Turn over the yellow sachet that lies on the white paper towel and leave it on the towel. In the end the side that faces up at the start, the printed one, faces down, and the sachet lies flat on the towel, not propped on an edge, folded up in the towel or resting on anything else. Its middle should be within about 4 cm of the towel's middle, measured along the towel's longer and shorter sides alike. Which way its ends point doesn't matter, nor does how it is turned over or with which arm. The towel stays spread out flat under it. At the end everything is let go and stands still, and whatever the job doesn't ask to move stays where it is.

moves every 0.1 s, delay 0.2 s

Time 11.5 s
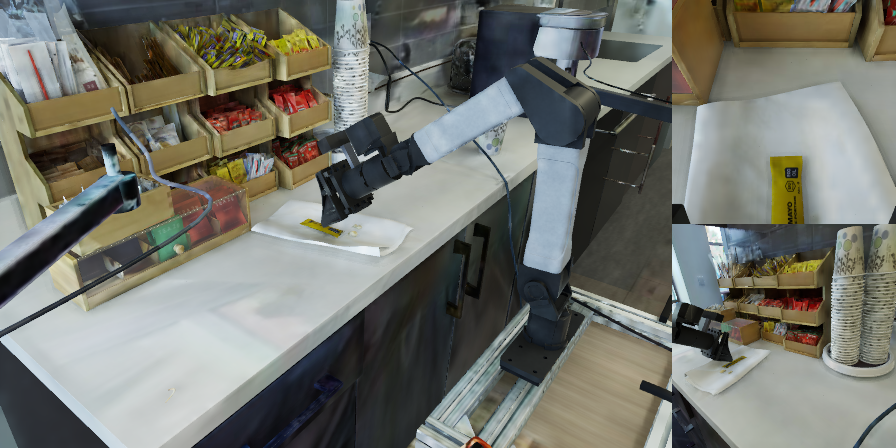C528 R500627487435559549562503579041

R502499498
hold
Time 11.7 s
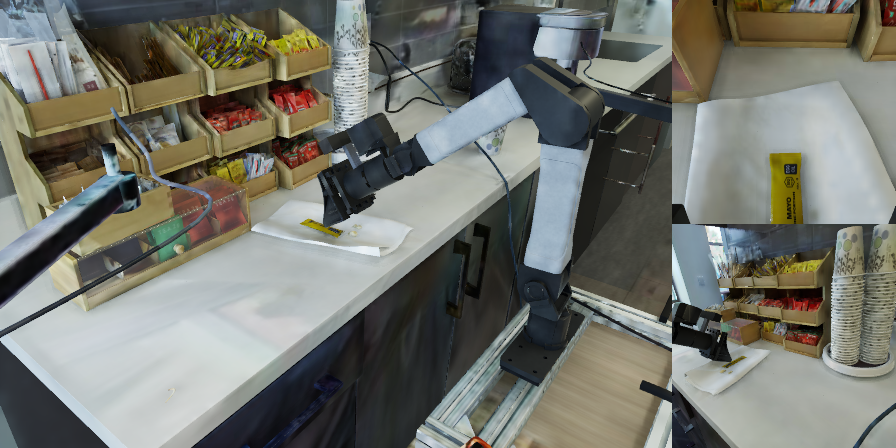C528 R500627486436558550562501579041

hold
hold
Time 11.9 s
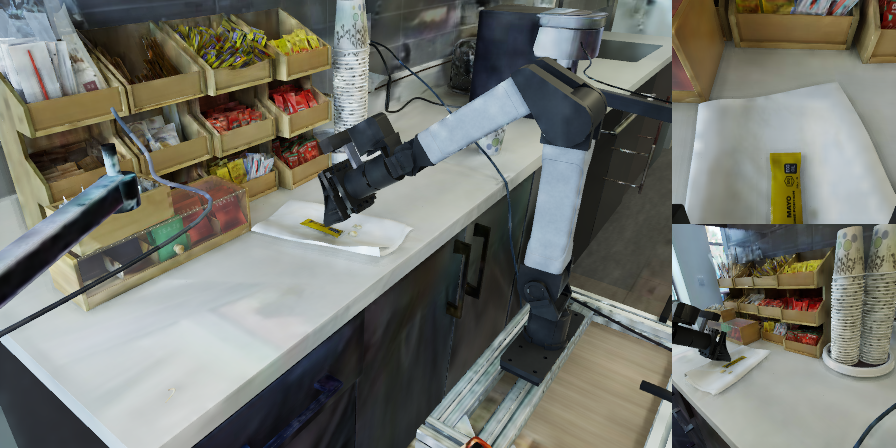C528 R501626486436558550562500579041

hold
hold
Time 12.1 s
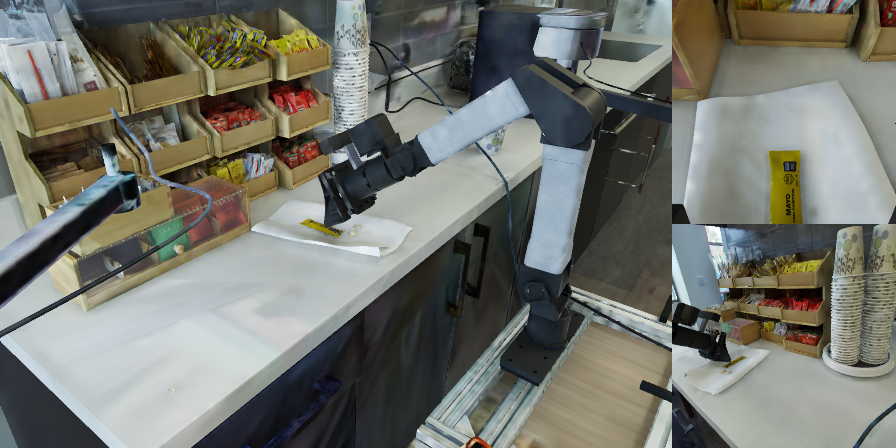C528 R501627486436558550562500579041

R500502500
R500506500499500500500
R500509500
R500511500498500498500
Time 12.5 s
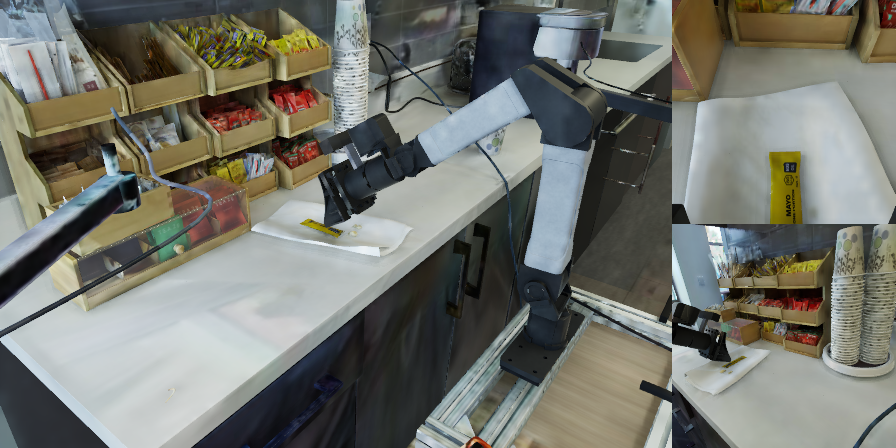C528 R501627486436558550562500579041

R501514500497500498500
R501516500497500497500
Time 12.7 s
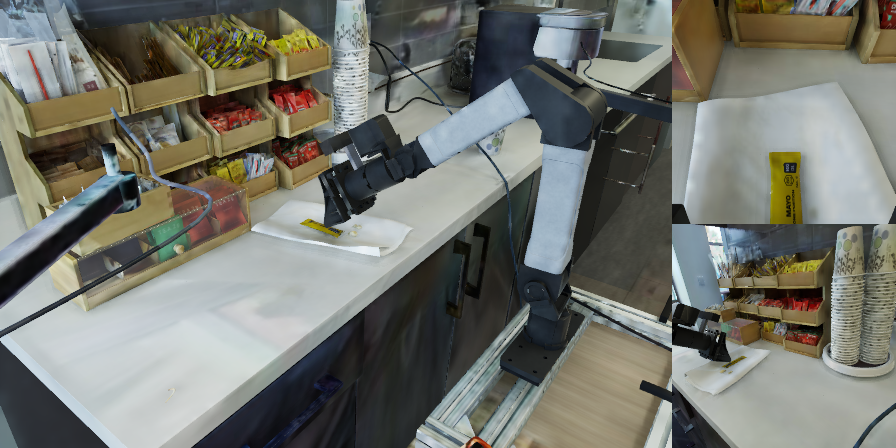C528 R501627486435557551562500579041

R502518499497500497500
R503519499497500497500
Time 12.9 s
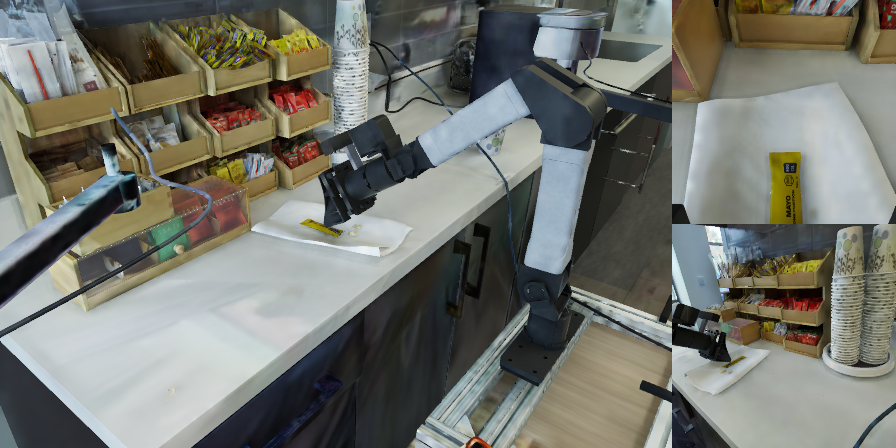C528 R501627486435557551562500579041

R504521498497500497500
R504521498497500497500
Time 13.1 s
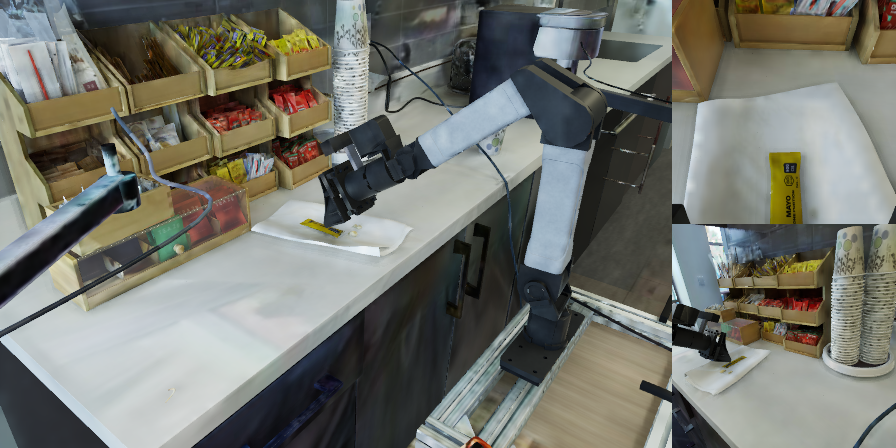C528 R501627486435557551562500579041

R504520498497500497500
R504519498497500497500
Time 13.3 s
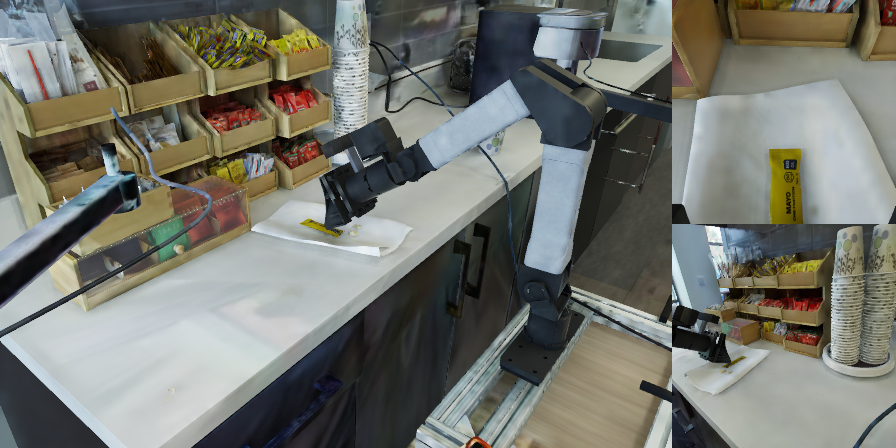C528 R501628486435557551562500579041

R504519498497500497500
R505519497497500497500
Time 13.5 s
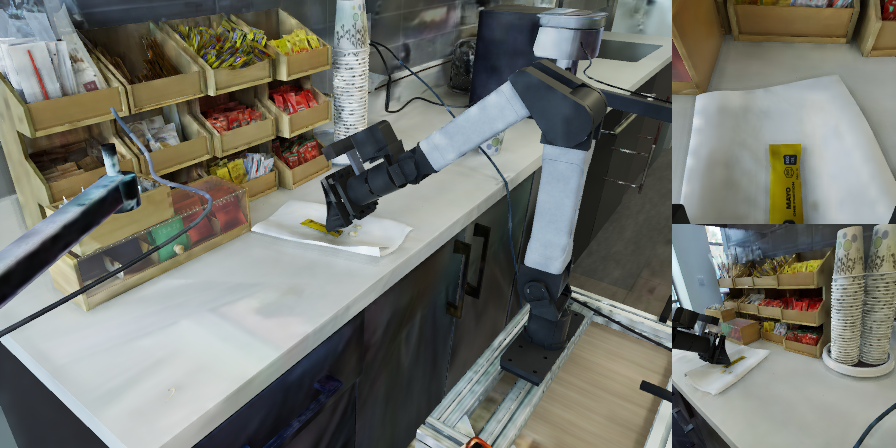C528 R502629485435557551562500579041

R504517498497500497500
R503515499497500497500
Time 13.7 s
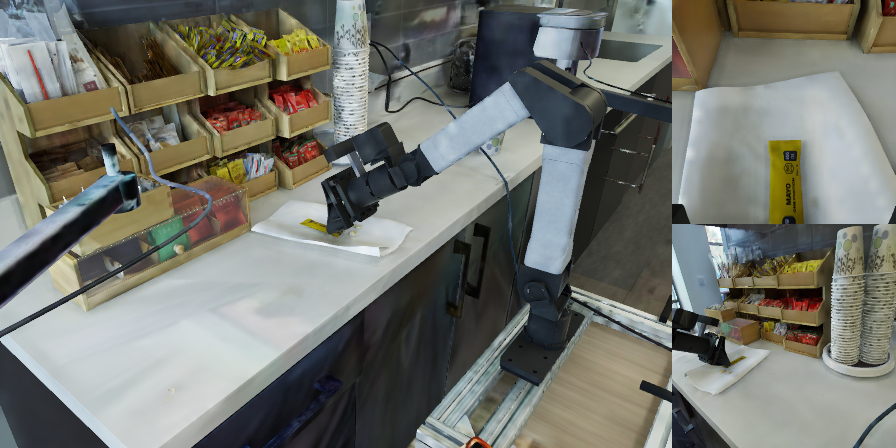C528 R502630485435557551562500579041

R501512500498500498500
R501511500498500498500
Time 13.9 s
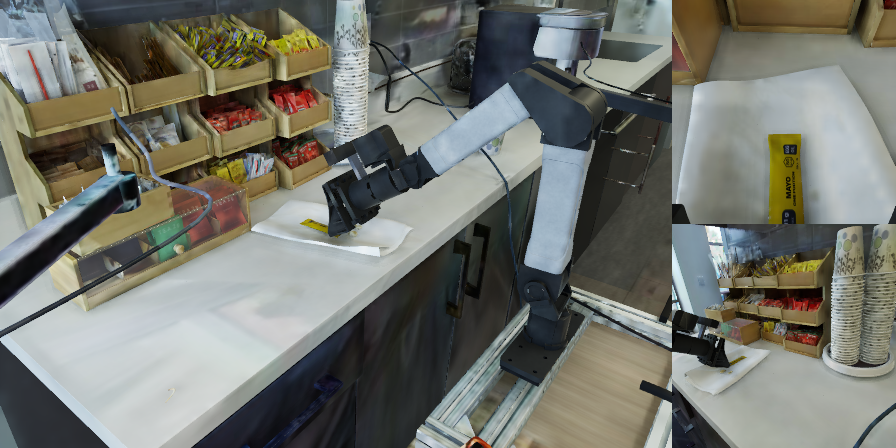C528 R503631485436558550562500579041

R501512500497500498500
R501512500497500498500
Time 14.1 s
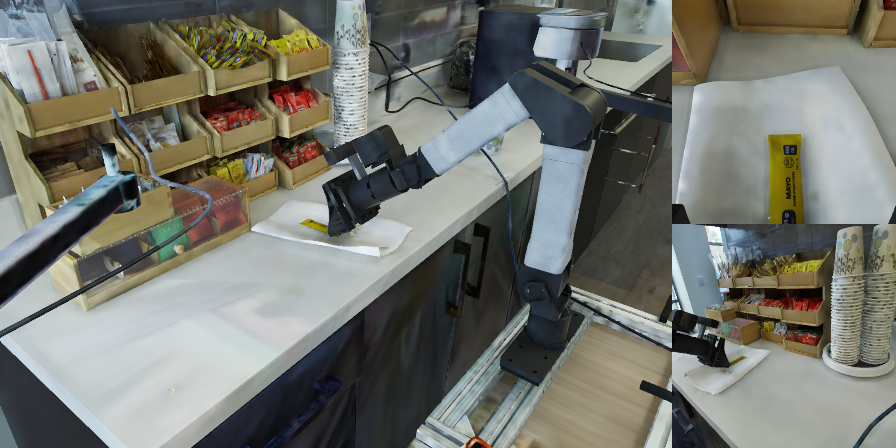C528 R503631485436557551562500579041

R501511500498500498500
R501507500
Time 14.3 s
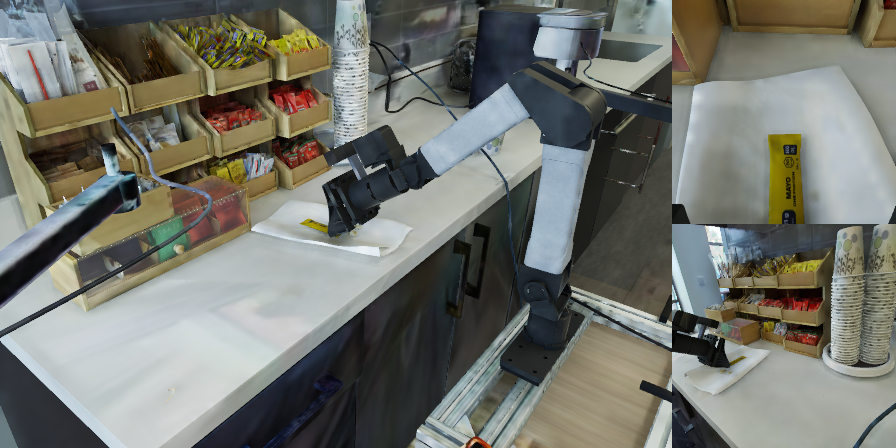C528 R503632485436558550562500579041

R502506500
R500500500500500500500
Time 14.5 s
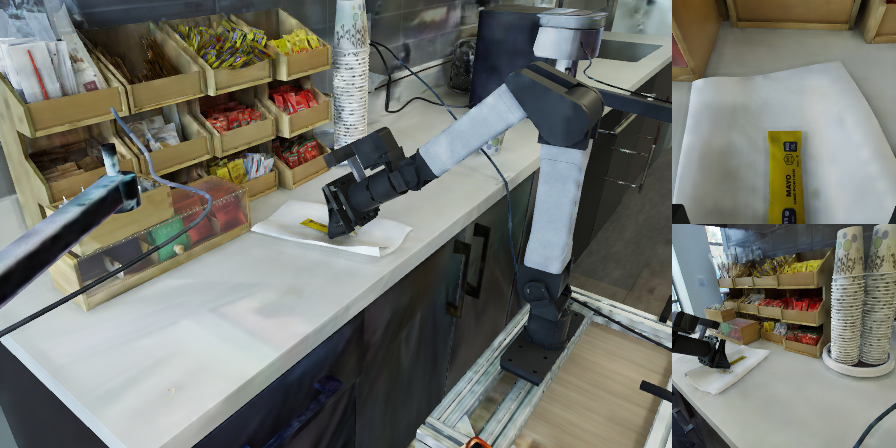C528 R503632485436558550562500579041

hold
hold
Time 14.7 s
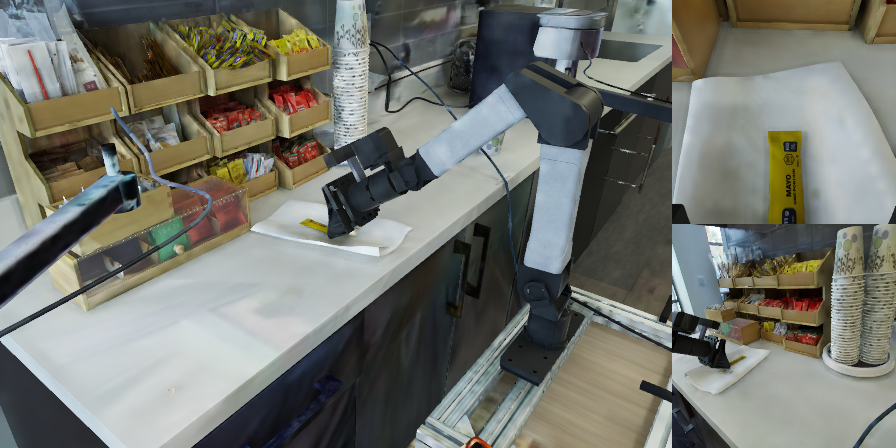C528 R503633485436558550562500579041

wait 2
R500499501
R500499501500500500495
R500499501500500500495
R500500500500500500495
R499499500500500500495
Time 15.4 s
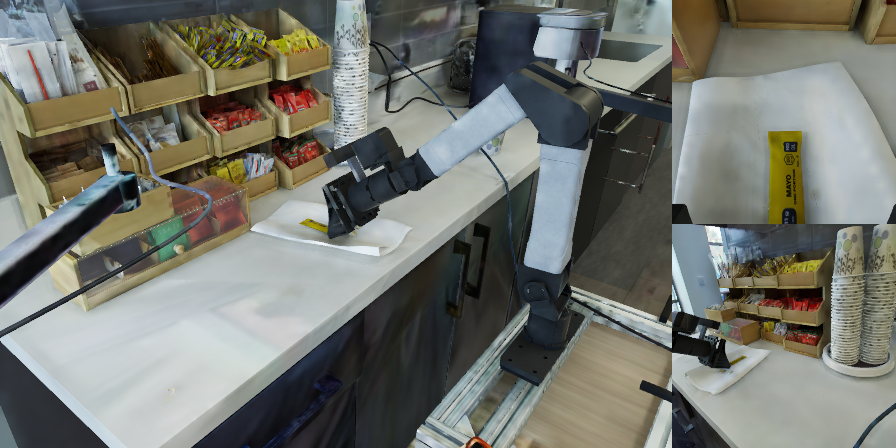C528 R502632485436558550562500579037

R500499500500500500495
R500499500500500500495
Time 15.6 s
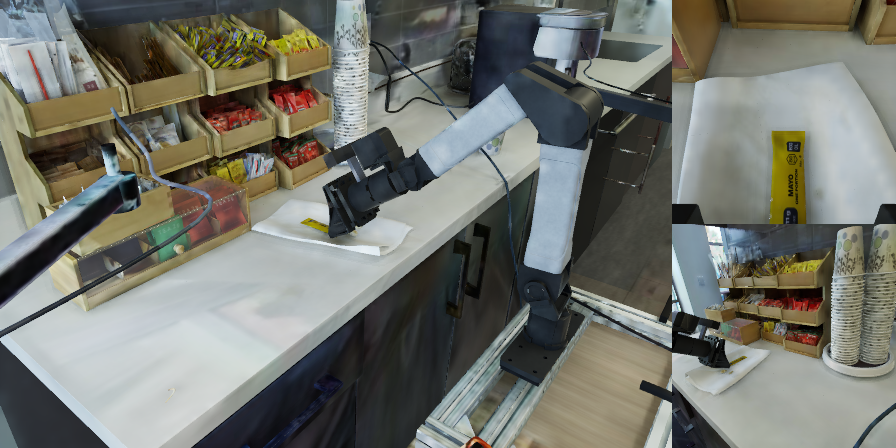C528 R502632485436558550562500579034

R500499500500500500495
R500499500500500500495
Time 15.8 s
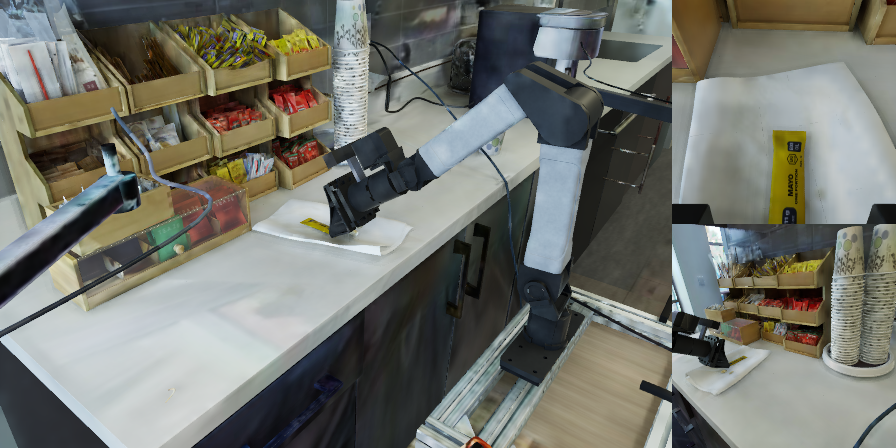C528 R502632485436558550562500579029

R500499500500500500495
R500499500500500500509
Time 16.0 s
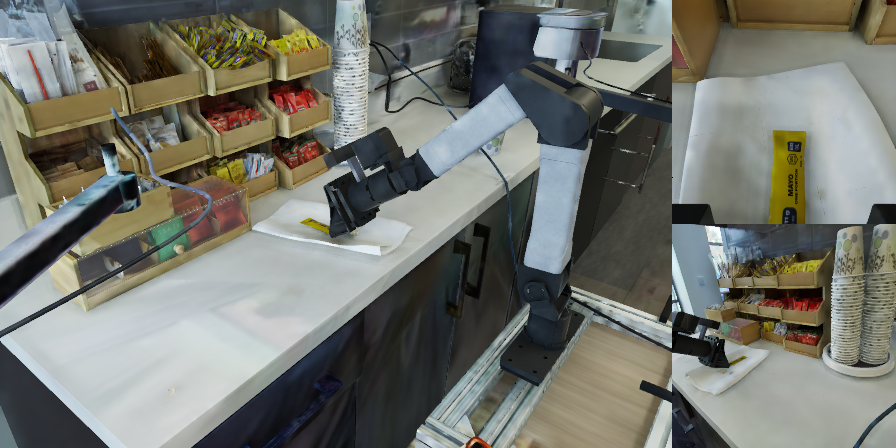C528 R502632485436558550562500579029

hold
hold
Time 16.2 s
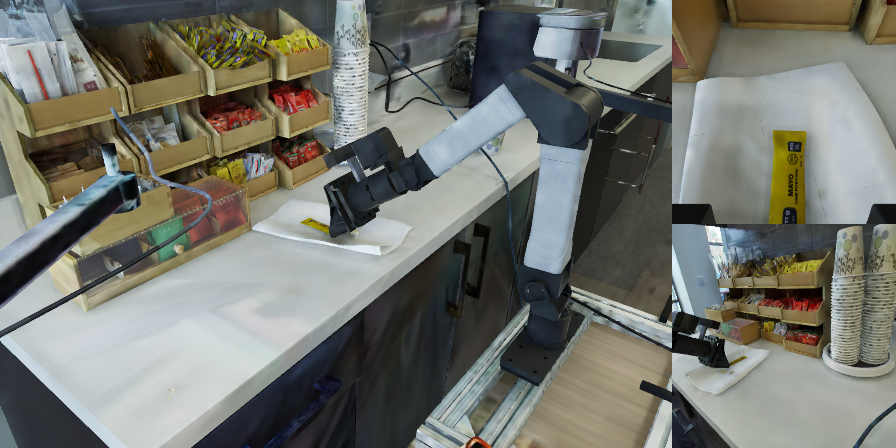C528 R502632485436558550562500579028

hold
R495491504
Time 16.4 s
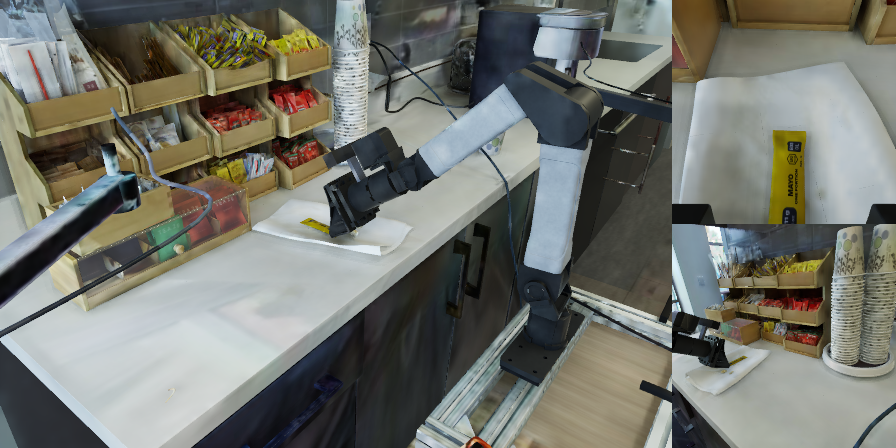C528 R502632485436558550562500579029

R490483507
R489483508
R489485508502500503500
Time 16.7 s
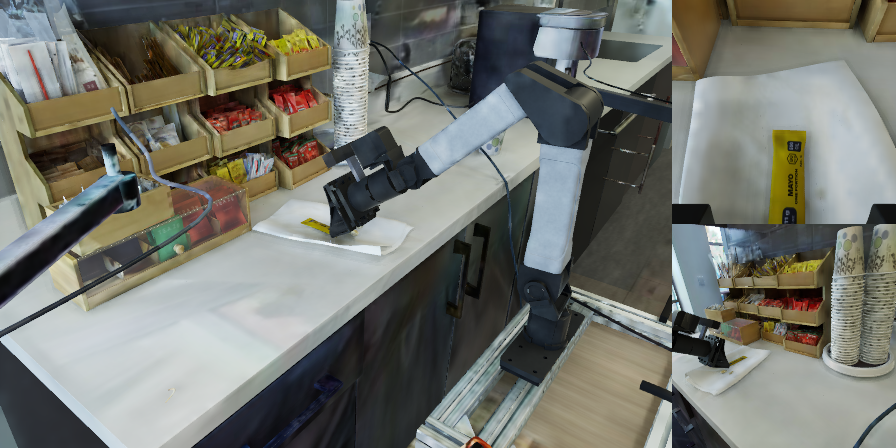C528 R503632485437560549562500579029

R492488506502500503500
R493489505502500503500
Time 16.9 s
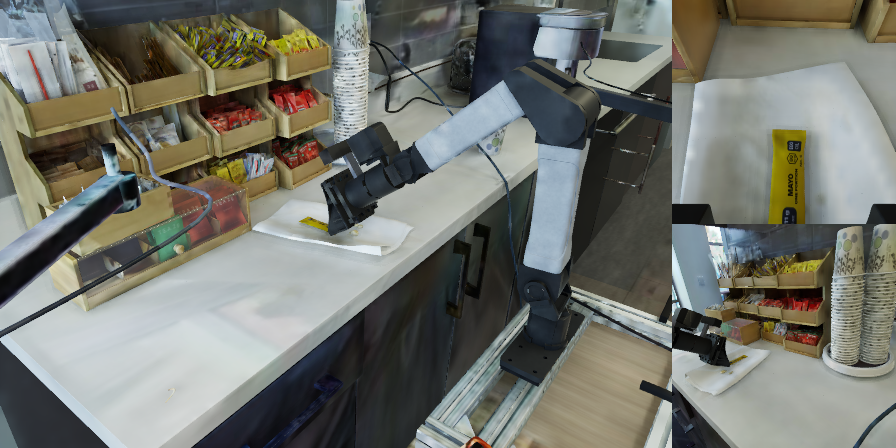C528 R502631485438561549562500579029

R493488505503500503500
R493488505503500504500
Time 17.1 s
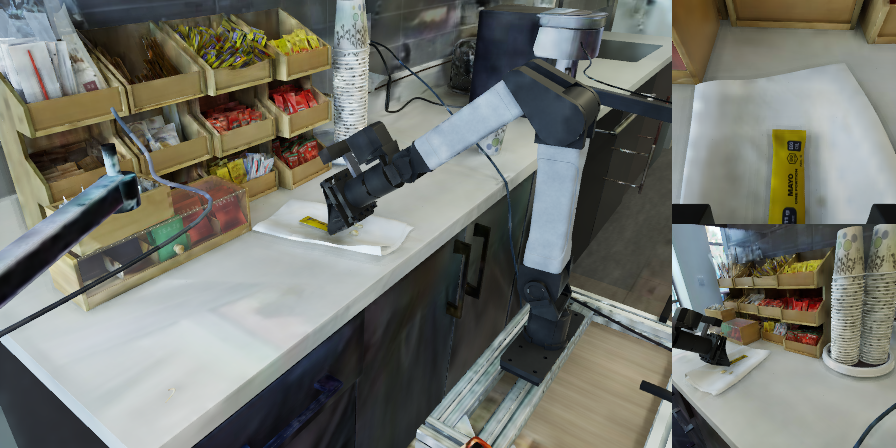C528 R502631485438561549562500579029

R494489505502500503500
R496492503502500502500
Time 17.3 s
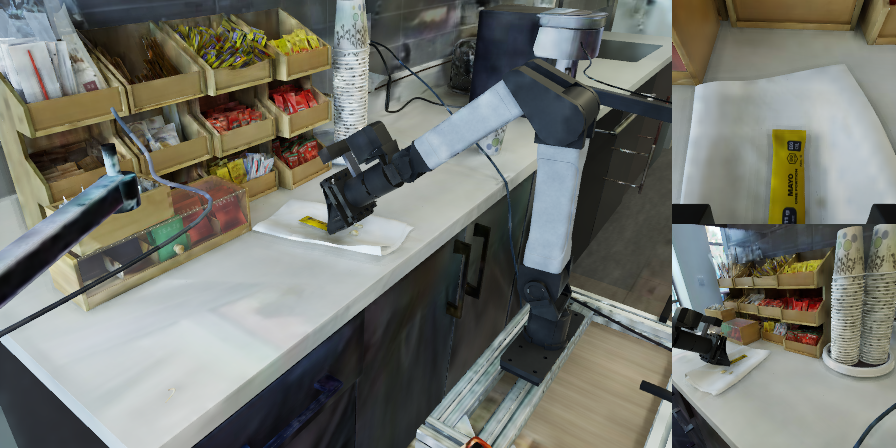C528 R501631485438561549562500579029

R496494502
R499498501
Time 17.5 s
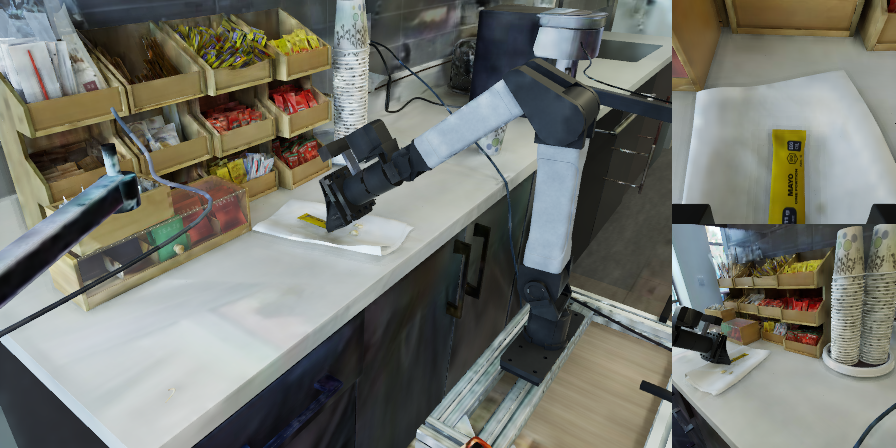C528 R500629486437559550562500579029

hold
hold
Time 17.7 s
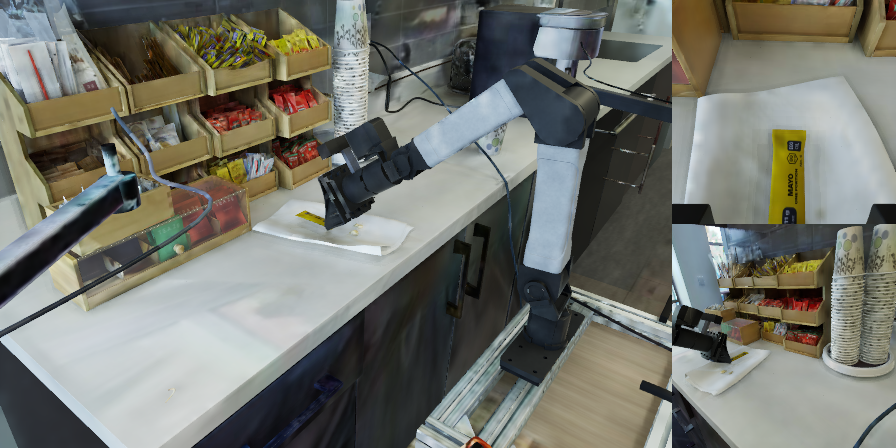C528 R500629486436559550562500579029

hold
R499484501492502501500
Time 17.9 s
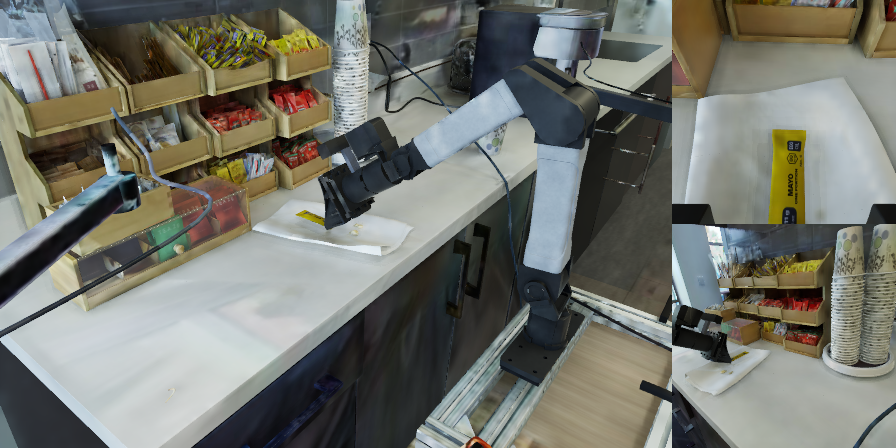C528 R500629486436559550562500579029

R499469502483504502500
R495457504475507506500
R492454505469510509500
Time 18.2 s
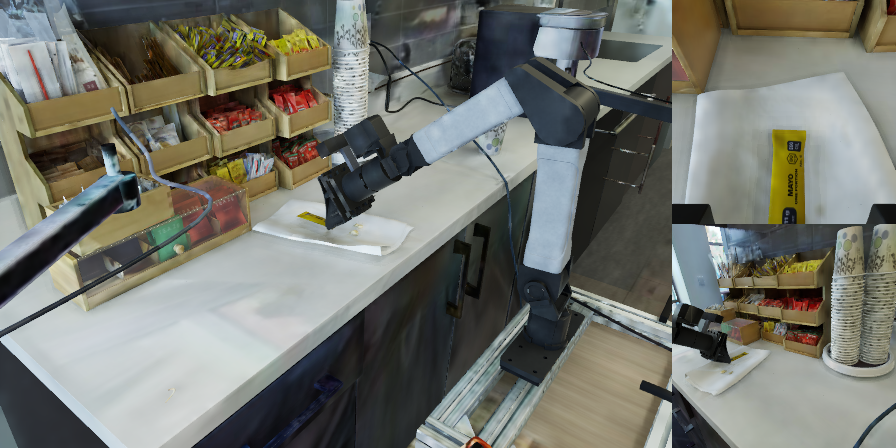C528 R501627486439563547562502578029

R491465501461514509500
R490474498455516509500
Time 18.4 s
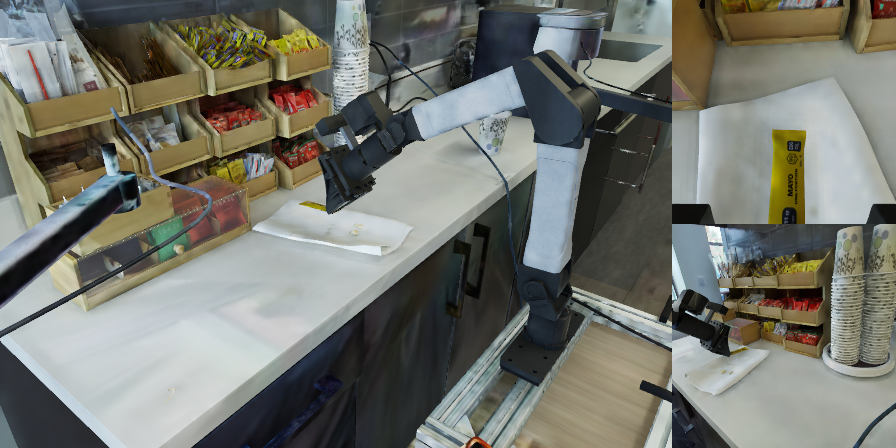C528 R501619488440568542566511574029

R489480497449521508500
R489480496446524508500
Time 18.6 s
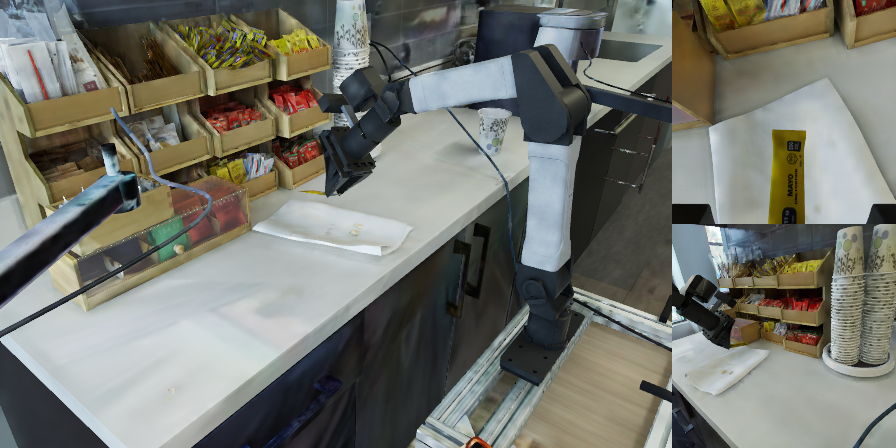C528 R501612489442574533571526565029

R488481497444528507500
R488483497442531506500
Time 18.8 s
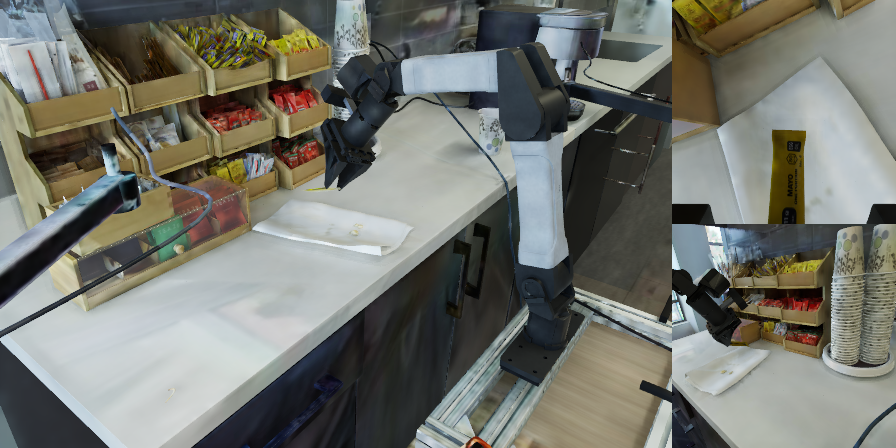C528 R501609490445581519578542547029

R487487498441533504500
R487490498440535503500
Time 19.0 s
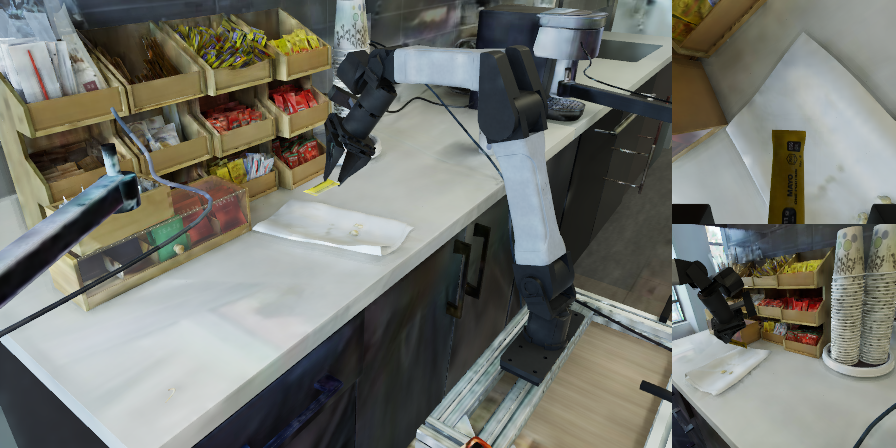C528 R500605490446584500583553514029

R487494499442535501500
R488496500443534499500
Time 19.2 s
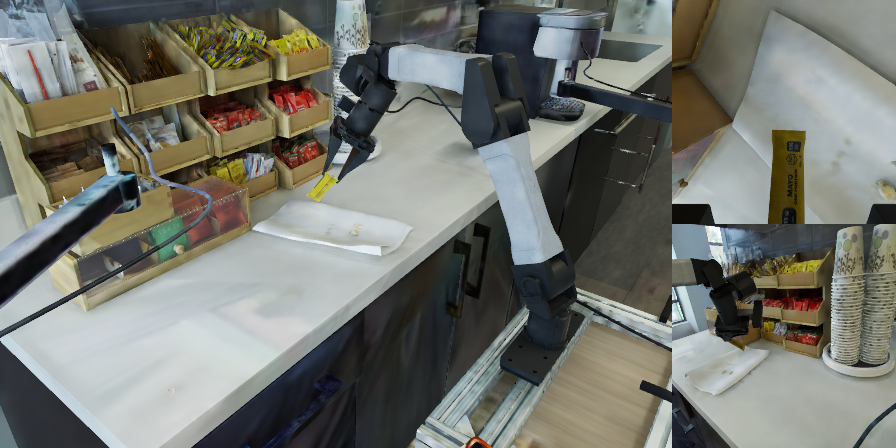C528 R499605490445583489584554491029

R489500501446532497500
R490504502448530497500
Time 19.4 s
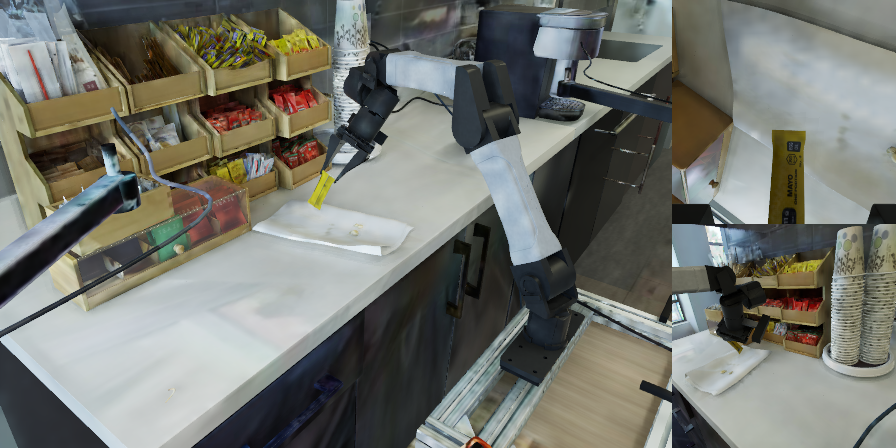C528 R498605491443578475580546462029

R492510503453527496500
R494518501456524495500
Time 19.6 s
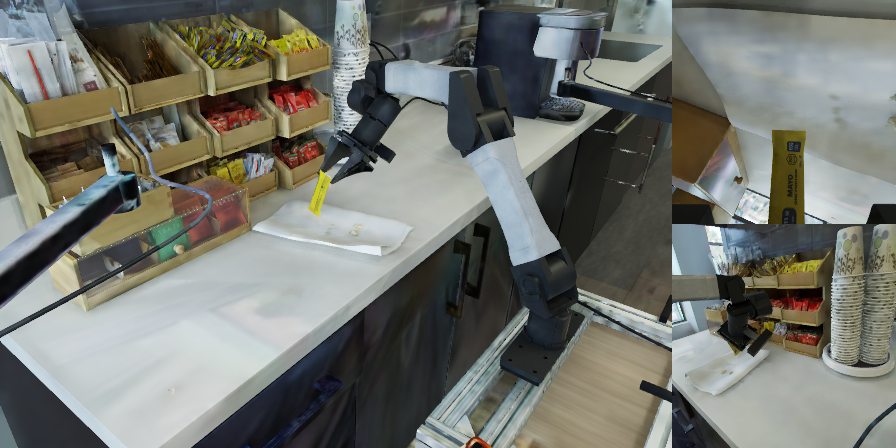C528 R497605491440572466573533440029

R496517501468517496500
R498512499478510496500
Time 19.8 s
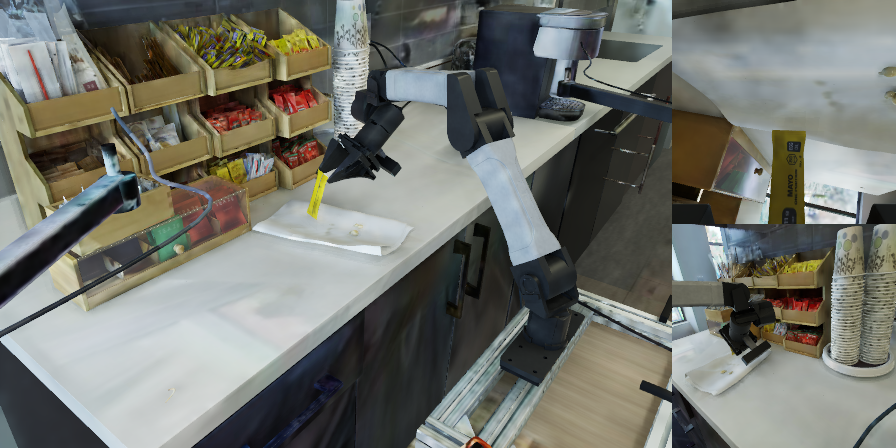C528 R496606492436565460565519426029

R500506499487506498500
R501505499491504498500
